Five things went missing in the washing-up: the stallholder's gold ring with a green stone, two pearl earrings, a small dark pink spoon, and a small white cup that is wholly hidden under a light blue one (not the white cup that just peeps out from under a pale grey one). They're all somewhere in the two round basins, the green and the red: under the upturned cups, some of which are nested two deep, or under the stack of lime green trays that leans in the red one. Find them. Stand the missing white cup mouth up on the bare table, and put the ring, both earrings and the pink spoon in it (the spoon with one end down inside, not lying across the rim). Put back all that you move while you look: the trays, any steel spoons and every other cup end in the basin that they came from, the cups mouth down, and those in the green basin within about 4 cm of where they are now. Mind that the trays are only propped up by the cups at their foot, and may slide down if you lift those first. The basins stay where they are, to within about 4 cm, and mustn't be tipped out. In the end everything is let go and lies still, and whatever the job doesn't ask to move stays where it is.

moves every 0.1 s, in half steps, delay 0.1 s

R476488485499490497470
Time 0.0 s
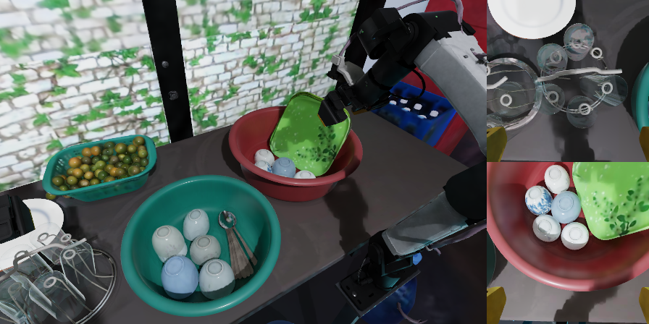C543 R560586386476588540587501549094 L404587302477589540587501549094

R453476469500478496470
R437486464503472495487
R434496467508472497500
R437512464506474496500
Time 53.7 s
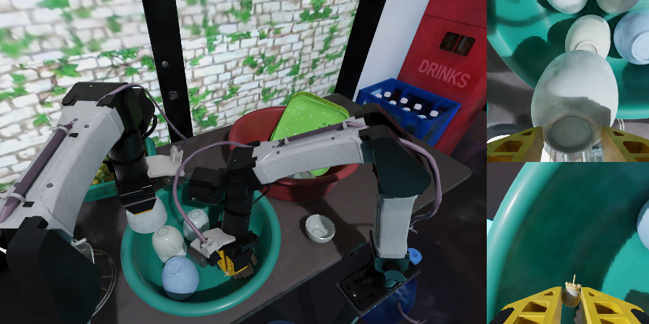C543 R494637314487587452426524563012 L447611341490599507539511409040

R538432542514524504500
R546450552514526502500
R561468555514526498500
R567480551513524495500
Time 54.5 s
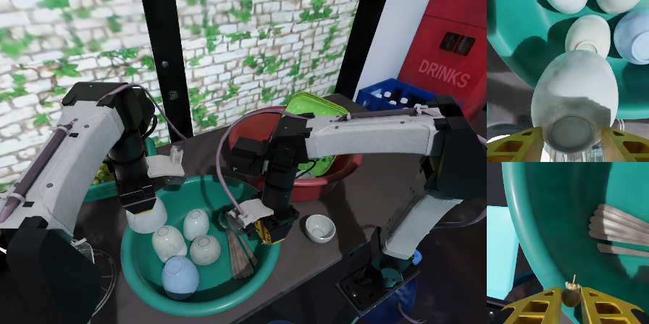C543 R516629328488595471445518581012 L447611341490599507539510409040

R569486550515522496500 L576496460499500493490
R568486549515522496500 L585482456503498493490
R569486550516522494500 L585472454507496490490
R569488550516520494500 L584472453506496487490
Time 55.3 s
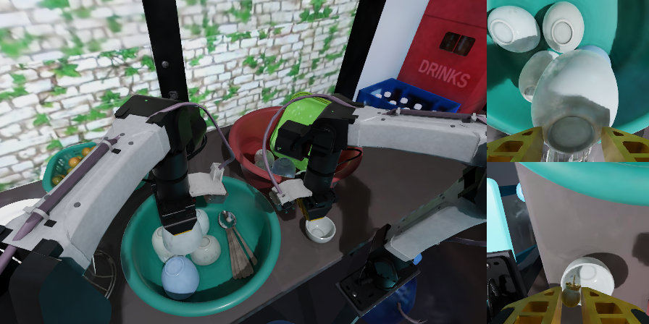C543 R541629343496599489470509595012 L470613329493600502537504407040

R560530541515512496500 L577502452497494488490
R556540537513512495500 L573510457494494489490
R537552530512508499500 L551530466496494489490
R519562520509504500500 L532550479500494491490
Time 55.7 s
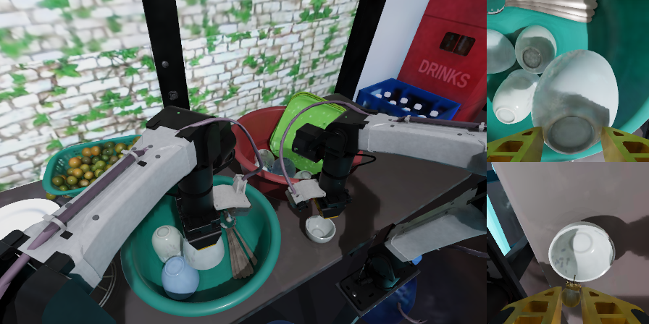C543 R552636349502600495480505598012 L481616323496600499537501407040

R512570512506502501500 L515564483499496493490
R506542507 L510562483501498494490
R502516505 L510558483503500495490
R494498508 L510552483503500493490
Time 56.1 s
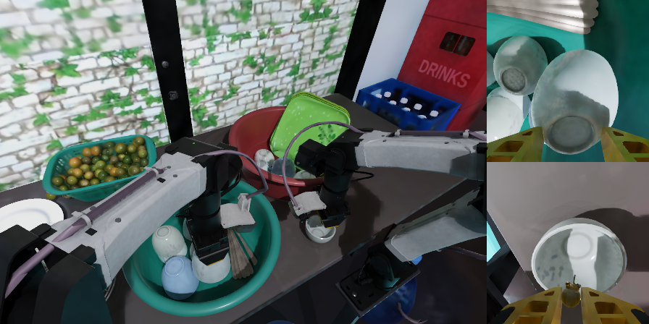C543 R555646350504600498482502598012 L483629322496600498539499408040

R491496509501500507500 L509530485503500495490
R492498507501500507500 L509520486503500495490
R492498507499500506500 L512516492503500493490
R494496504 L512518492503502493490
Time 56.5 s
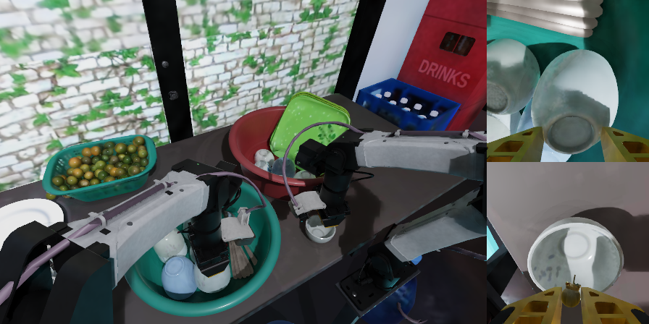C543 R555646351504600499482502598012 L483639321496600497540499408040

R495496502 L511512492503502495490
R493496501 L511510492
R493496501 L511508492
R493496501 L510508493
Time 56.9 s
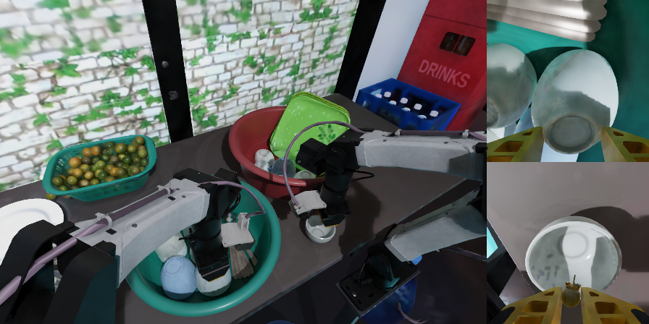C543 R555646351503600499481502598012 L483644321497600498540500408040

R493496501 L510508493
R495496502 L510502493
R496496503 L510504493
R496496503 L510508493
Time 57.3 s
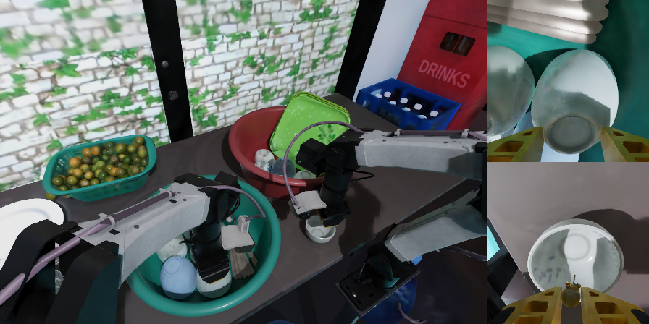C543 R555646351502600498481502598012 L483646321497600499540500408040

R496496503 L510506493
R496496505 L510502493
R496498503 L510500493
L510500493
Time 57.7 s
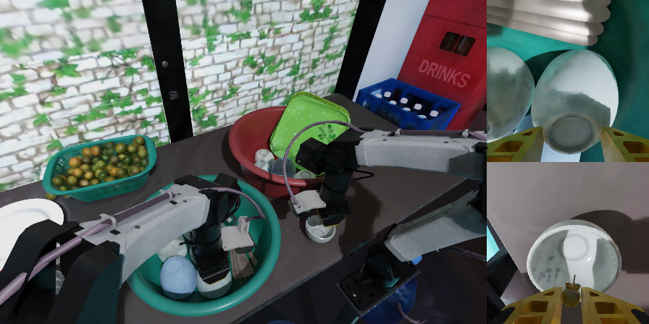C543 R555646351502600498481502598012 L483647321498600499540500408040

L510500493
L510500493
L510500493
L508500493
L505500494
L504500495
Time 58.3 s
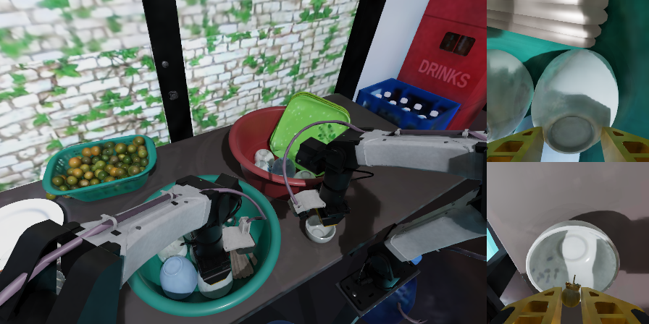C543 R554646351502600498481502598012 L483647321498600500539500408040

L503500495
L503500495
L502500496
hold
hold
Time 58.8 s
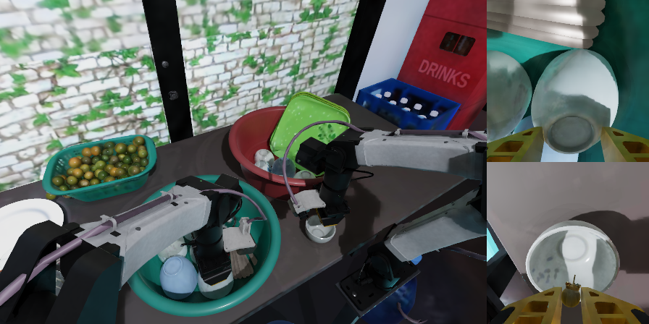C543 R554646351502600498482502598012 L484647321498600499539500408040

hold
R500516500
R500530500
R507540494
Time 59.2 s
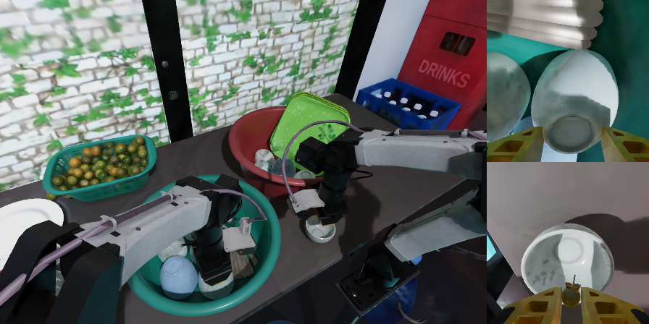C543 R554646352501600500482500598012 L484647320499600499539500408040

R517546483494498493500
R517542482494498493500
R517536482494498493500
R517534482494500493500
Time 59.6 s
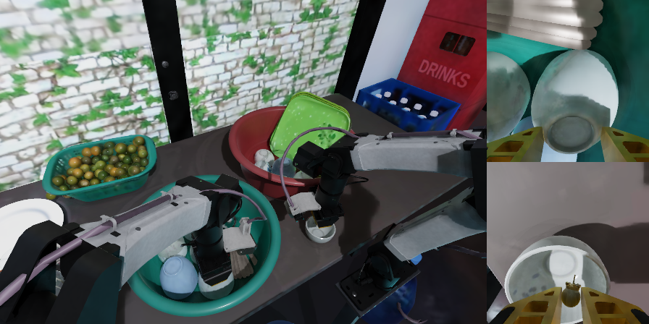C543 R552650354499600501482498598012 L484647320499600499539500408040

R517534482494500493500
R517534482494498493500
R517530482494498493500
R517524482494498493500
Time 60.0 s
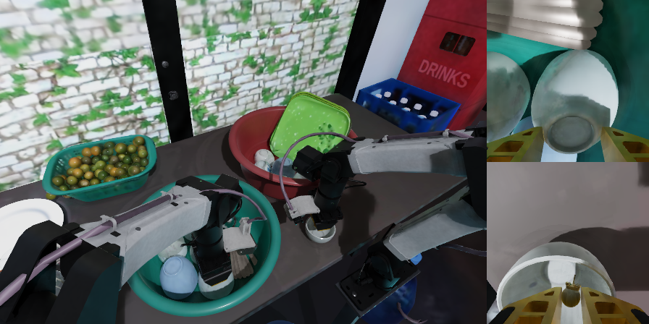C543 R552654354499600501482498598012 L484647320499600499539500408040

R517520483494498493500
R517516483496498494500
R517516483496498494500
R517516483496498494500
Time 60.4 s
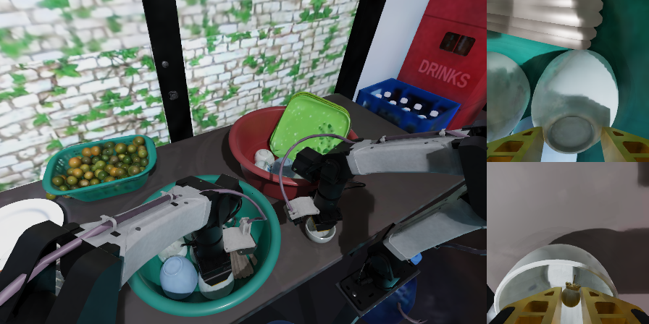C543 R552655354499600501482499598012 L484647320499600499539500408040

R517514483496498494500
R512510488
R508506493
R506502496
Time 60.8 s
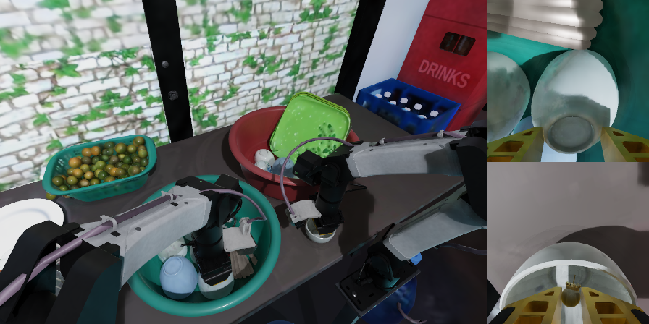C543 R554656352501600499482501598012 L484647320499600499539500408040

hold
hold
hold
R500498500500500500514 L500500500500500500519
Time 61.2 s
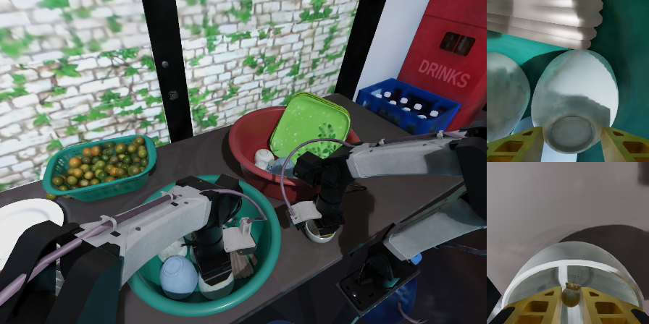C543 R554657351502600499482501598012 L484647320499600499539500408040

R500500500500500500509 L500500500500500500519
L500500500500500500517
hold
hold
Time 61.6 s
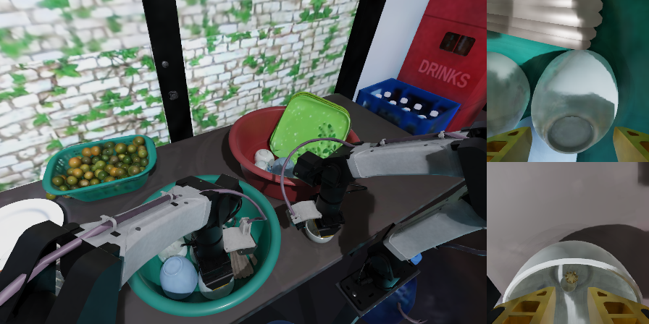C543 R554656351501600499482501598021 L484647320499600499539499408057

hold
hold
R500464500 L505480509504500497500
R500428500 L509460518506500496500
R490400511505500504500 L510446522509500495500
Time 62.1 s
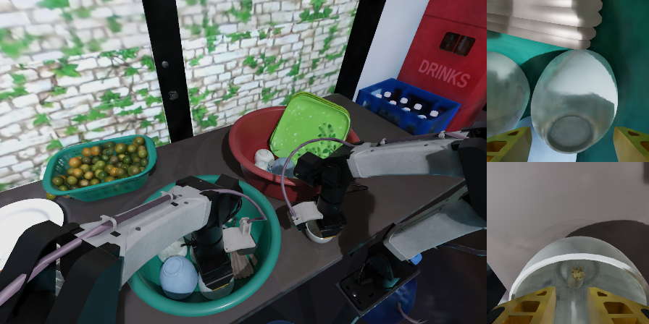C543 R556655350504600496482505598021 L484647320499600498539499408057

R476392524510500511500 L512440526511500494500
R480412519508500511500 L509448519509500495500
R483416517507500508500 L493464543508500497500
R487416514507500508500 L481478564506500496500
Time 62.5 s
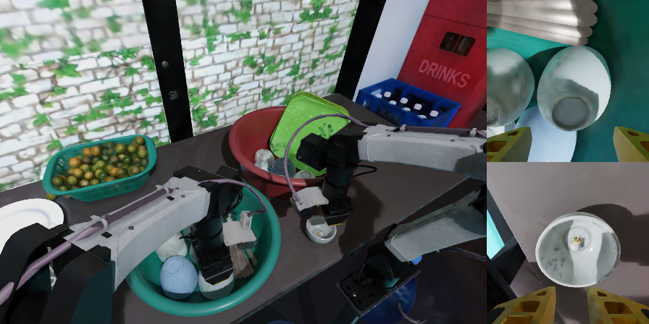C543 R556641350504600496482504598021 L484641321499600499539499408057

R486418516507500508500 L473492573
R486442516507500508500 L476506553
R488464512507500508500 L481510542
R491478509506500505500 L482504543499506502500
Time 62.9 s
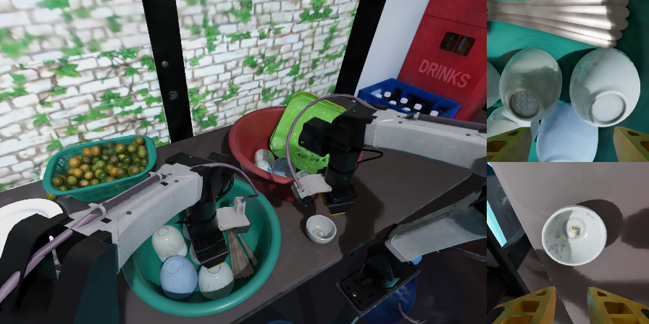C543 R555632351503600497482503598021 L482639328500600501541501409057

R492480507505500504500 L481504546
R492480507505500504500 L481506542
R491480509505500504500 L483504536
R492486507505500504500 L484504534
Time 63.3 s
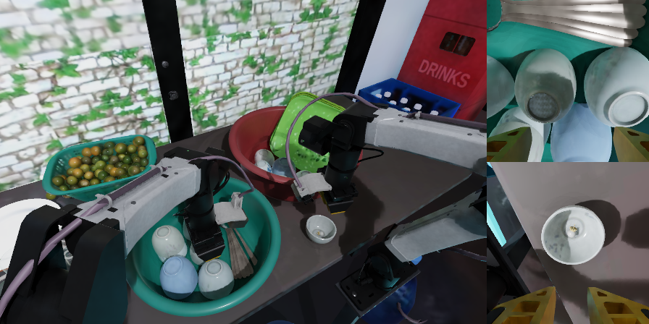C543 R555631351503600498481503598021 L480640332500600500539500408057

R496492503 L485504533
R499496502 L483506532
L483504532499502502500
L486504529
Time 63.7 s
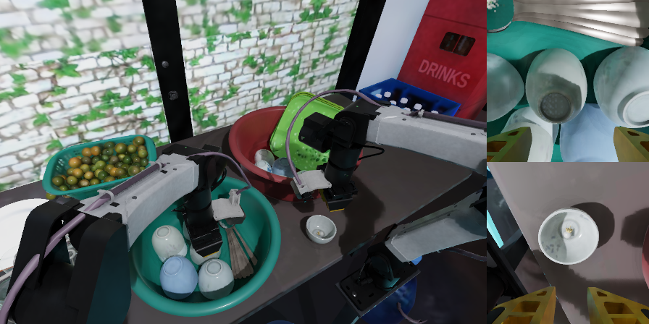C543 R554629352501600500481501598021 L478640335500600500539500408057

L489504524
L492504518
L492502518
L492502518
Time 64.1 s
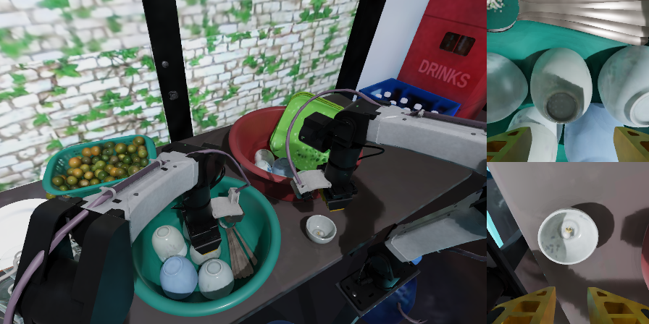C543 R554629352501600500481501598021 L478640336500600499538499408057

L492504518
L492504512
L495502506
L497500505
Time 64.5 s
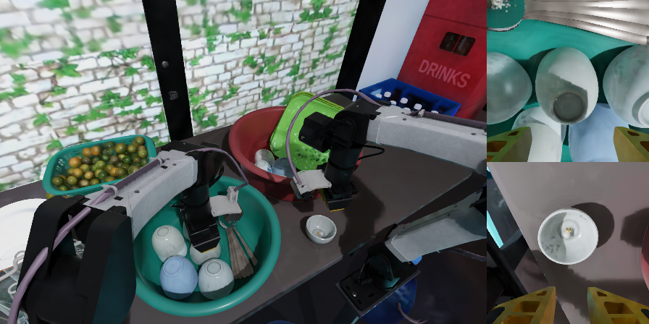C543 R554629352501600500481501598021 L477641338500600499538499408057

L498500504
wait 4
L497514501
L497524501
L496532498
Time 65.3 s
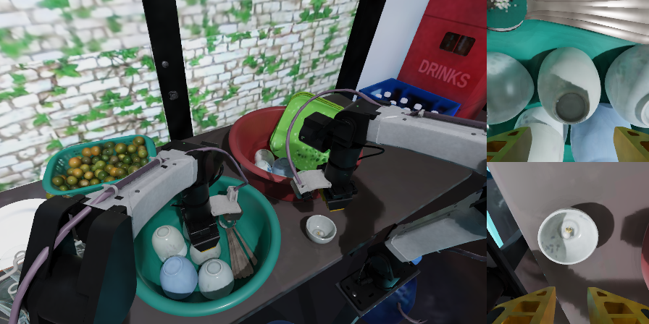C543 R554629352501600500481501598021 L477641339500600500538500407057

L495536491
L495538487495500502500
L495536487
L497534488
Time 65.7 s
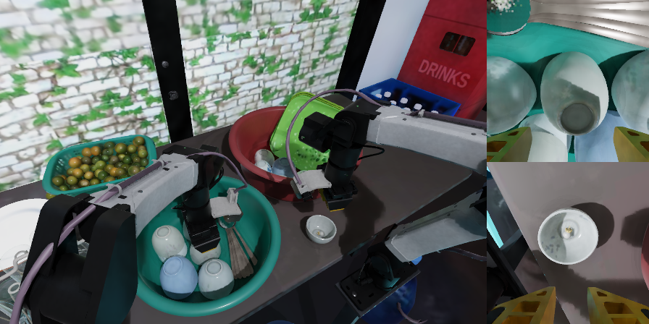C543 R554629352501600500481501598021 L477644339500600501538501408057

L495532487
L497530488
L497526488
L496520489
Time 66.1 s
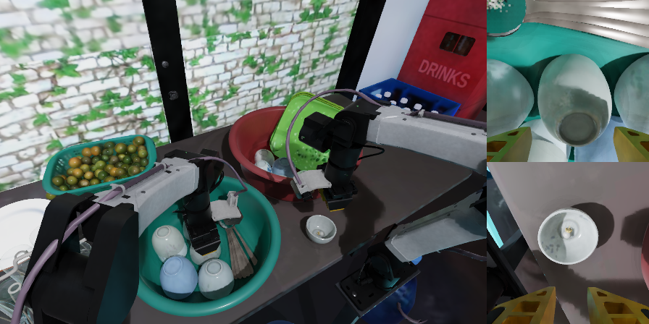C543 R554629352501600500481501598021 L477647339500600501538501408057

L497518488
L496516489
L496516489
L496516489
L498512490
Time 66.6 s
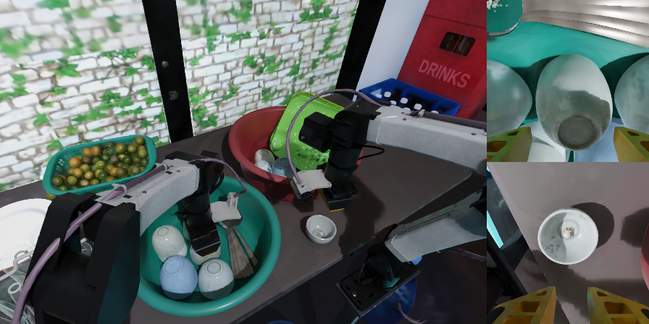C543 R554629352501600500481501598021 L476648339500600500538500408057

L498506495
hold
hold
hold
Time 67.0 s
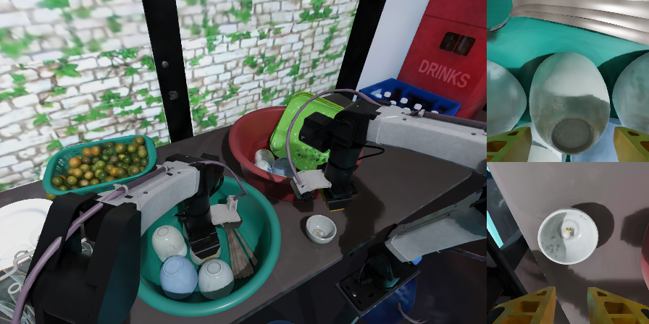C543 R554629352501600500481501598021 L476649338499600499538499408057

L500500500500500500460
L500500500500500500460
L500500500500500500463
L501500498500500500463
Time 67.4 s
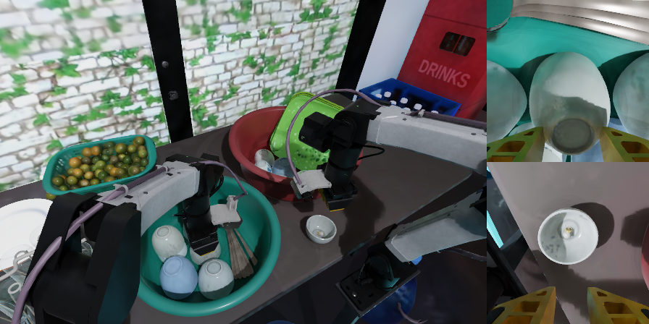C543 R554629352501600500481501598021 L476649338499600499538499408038

L501500498500500500463
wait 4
L505480513505500498490
L508458526511500496490
L508428526511500496490
L509402524511500496490
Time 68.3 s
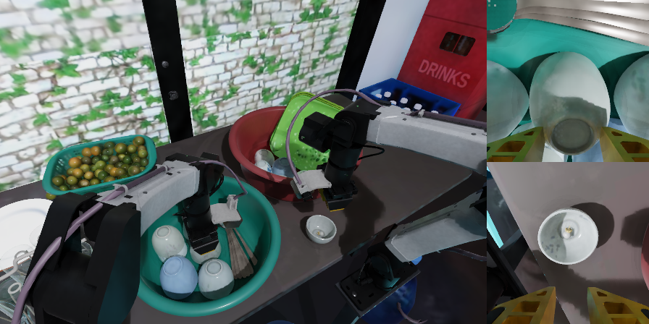C543 R554629352501600500481501598021 L476648339499600500538500408038

L506378516510500498490
L505362513511500496490
L490386507511500496490
L477420498511500496490
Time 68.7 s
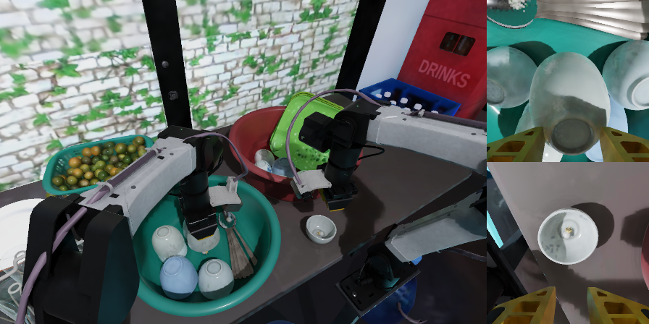C543 R554629352501600500481501598021 L476632339499600499538499408038

L469444486505500498490
L479446488508502497490
L484444488508502497490
L486446487508502497490
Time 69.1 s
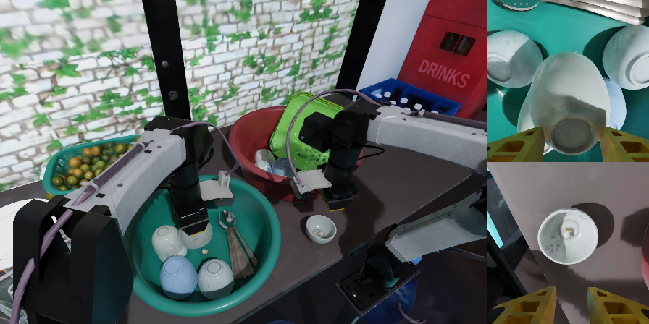C543 R554629352501600500481501598021 L472629338499600497539498408038

L484446486508502497490
L487446490511502496490
L489446490511502496490
L487448490510502498490
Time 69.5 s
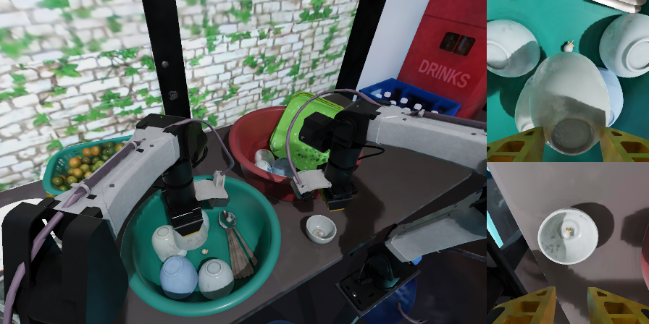C543 R554629352501600500481500598021 L469627337498600495538496408038

L488450488510500498490
L491452491510500498490
L494454493511500496490
L498458495510502498490
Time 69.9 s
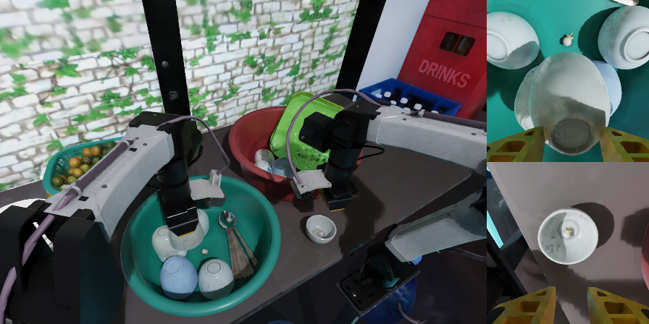C543 R554629352501600500481500598021 L467625335498600495538496408038

L500460496511502496490
L500460496511500496490
L500460496511500496490
L502466496508500497490
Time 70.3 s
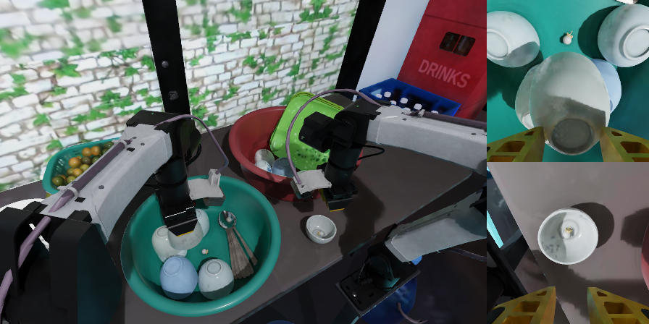C543 R554629352501600500481500598021 L467624335499600496538497408038

L503478499505500498490
L503490504
L503496504
L504496502
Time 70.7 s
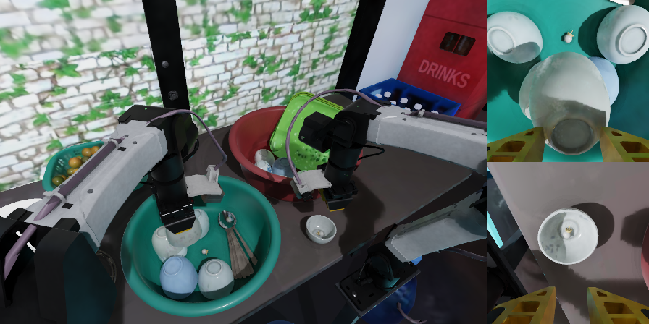C543 R554629352501600500481500598021 L467620335499600499538499407038

hold
hold
hold
R480472495499508502515 L469476496508500502490
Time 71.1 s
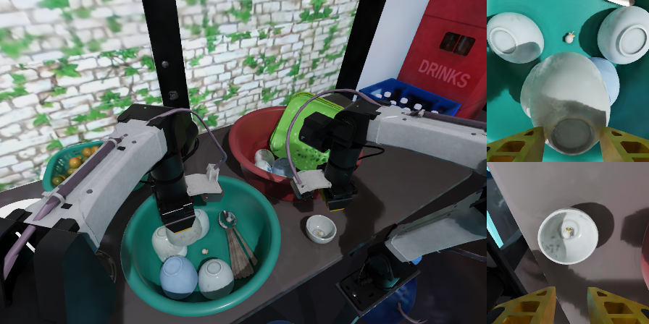C543 R554629352501600500481500598021 L467620335499600499538499407038

R460446492499514502515 L434452491514500502490
R432460490501524503507 L415440489518500504490
R417492488500534504500 L416444487517502506490
R416516481497540501500 L425458490513506506490
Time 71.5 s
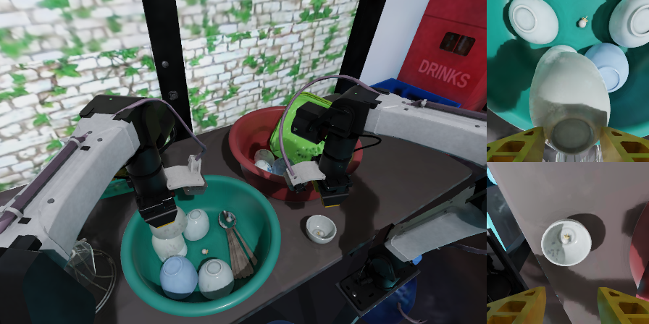C543 R549622351500600501483499598035 L459613334500600506540506409038

R413518484498544504500 L429464491510506507490
R410516485498546504500 L428460493512506508490
R410516485498548504500 L428454493514506509490
R410516485498546504500 L428450493515506507490
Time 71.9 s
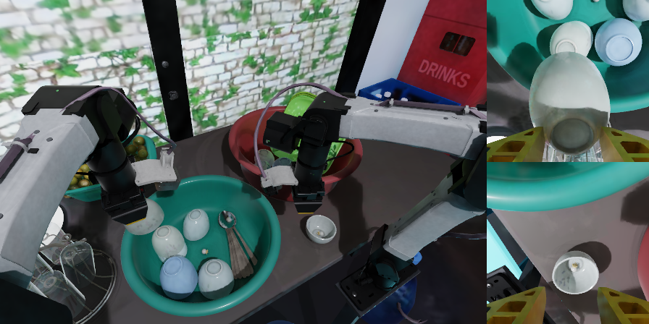C543 R533624348499600501500499600035 L446605332498599514540513409038

R411516483500546504500 L428452493515506507490
R411518483500546504500 L430454494515506507490
R440514487499536502500 L456472495509506504490
R441516490499534502500 L481486498504506502490
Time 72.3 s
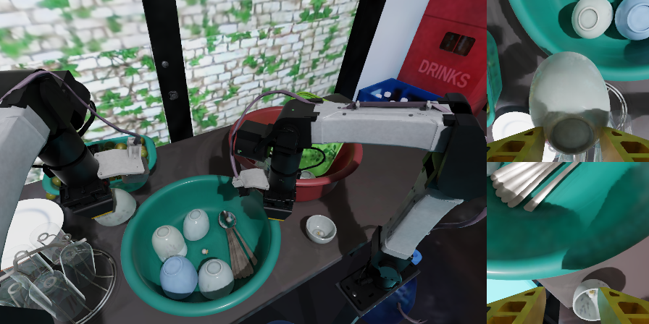C543 R519626345497600501518499598035 L434596331495597522540522411038

R430514489501536503500
R412518485501538503500 L501504503
R410522485501540503500 L500506504
R409522486503542504500 L500506504
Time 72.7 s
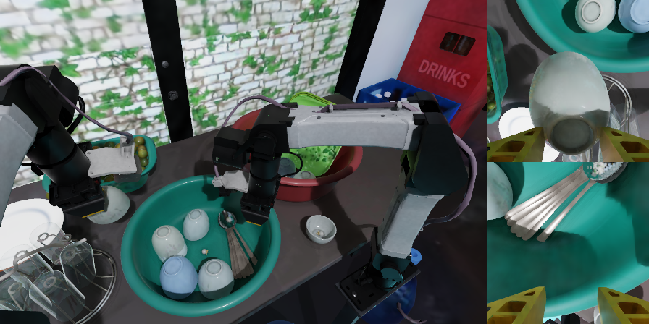C543 R509627344496600502530500595035 L433595330494597523538524410038

R409522486503542504500 L500506504
R409526486503542504500 L500506504
R412532485501542503500 L500506504
R412534485501540503500 L498506504
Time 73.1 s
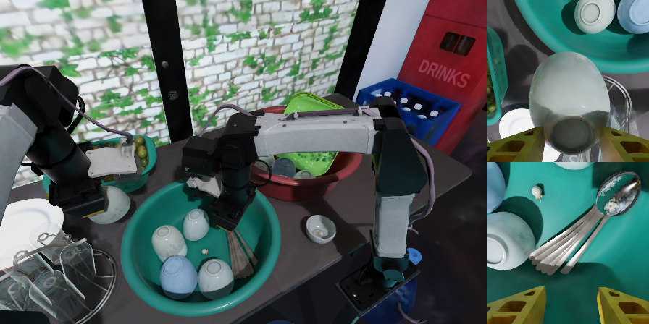C543 R493630341494600503548500588035 L433595330495597524537524410038

R423550486503538504500 L498506504
R433566487504536502500 L498504504
R448574489503532499500 L498506504
R463558494503524499500 L498504504
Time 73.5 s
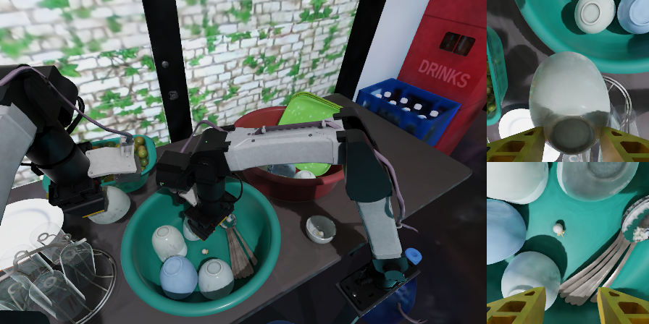C543 R481637339492600505562501579035 L433595330495597524537524410038

R479552497503518499500 L501504503
R485548500502512501500 L501504503
R493554497502510496500
R505564494502508492500
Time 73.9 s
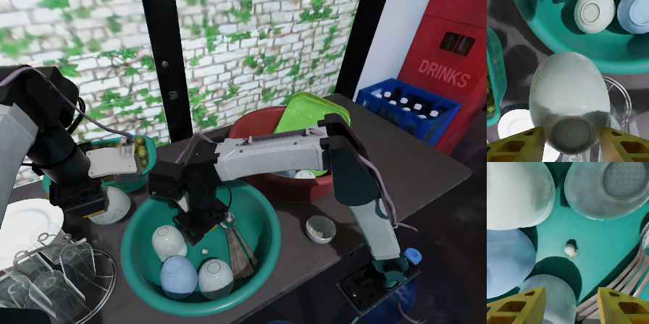C543 R475641339489599506568503574035 L433595330496597523537523410038

R511568494501506489500
R512562492501504489500
R511556494501504489500
R511554494501504489500
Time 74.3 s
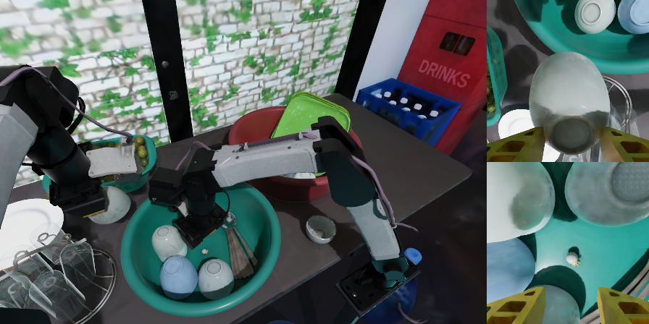C543 R475645339489599506569503572035 L433595331495597523537523410038

R512554492501504489500
R514556493501504489500
R514550493501504489500
R514544493501504489500
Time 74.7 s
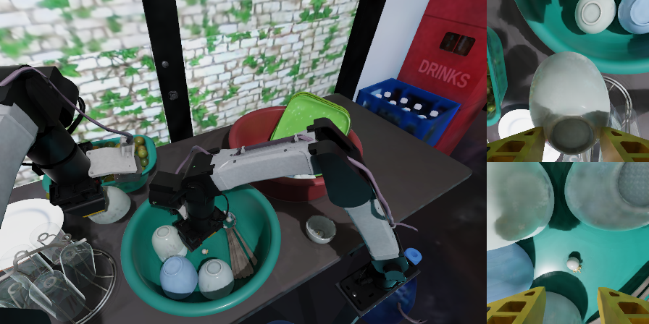C543 R474648339489599506570503572035 L433595331495597523537523410038

R514540493502504492500
R514538493502502492500
R516536494502502490500
R514532493502502492500
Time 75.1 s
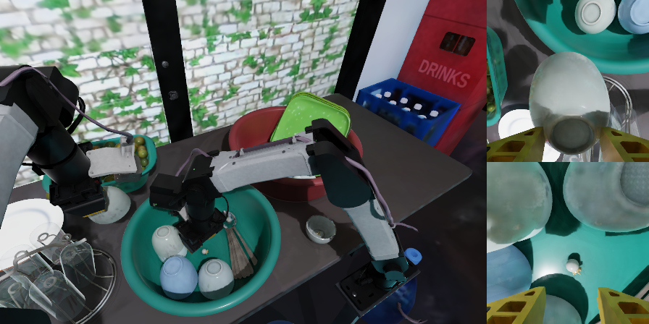C543 R474650339490599506570503571035 L433595331495597523537523410038

R511528494502502492500
R508520497
R504510500
hold
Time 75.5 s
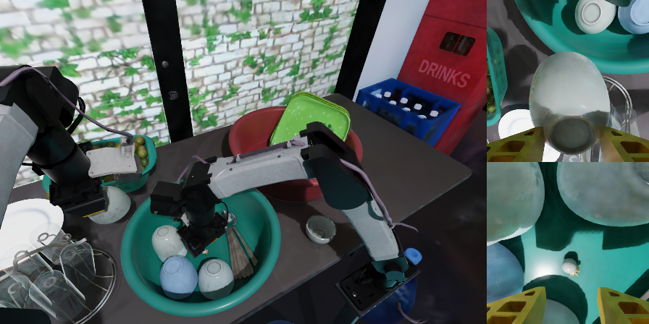C543 R476653338493600507571500571035 L433595331495597523537523410038

hold
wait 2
R497514501
R495524502
R497532501
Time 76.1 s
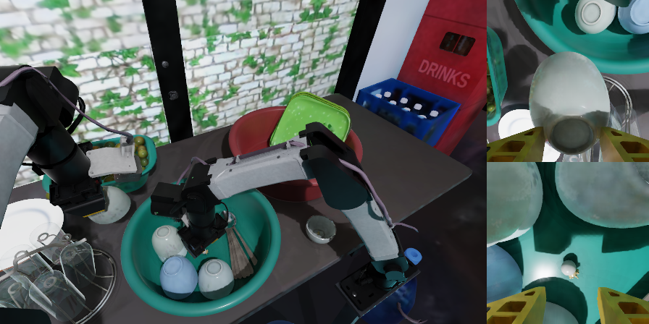C543 R476654339493599508571500571035 L433595331495597523537523410038

R499530502
R499524502
R499518502
R499518502
